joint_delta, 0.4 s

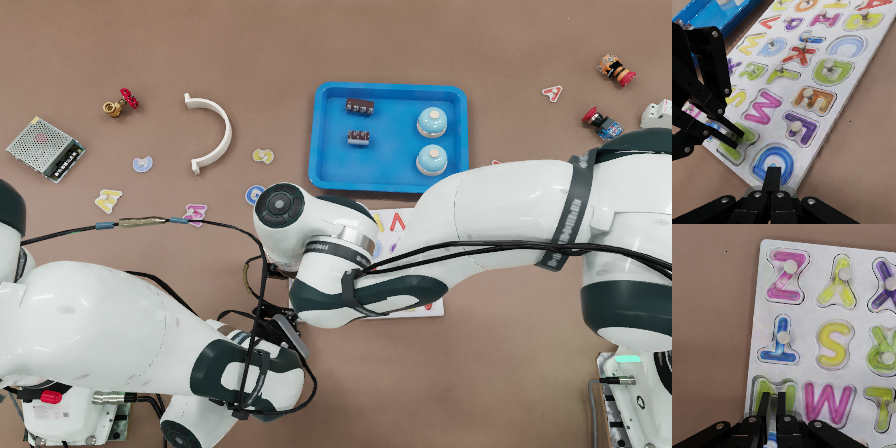R joints 76 41 -2 -99 2 140 64, 167 123 26, 0 0 -100, 18 -98 0, 9. L joints -105 18 10 -154 107 139 -139, 90 132 22, 62 -36 -70, -74 -57 -36, 0. Camera -110 23 1043, 35 3 -93, 1 -100 -3

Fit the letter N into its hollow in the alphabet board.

R498512501512500501495492 L502523498508501508496499
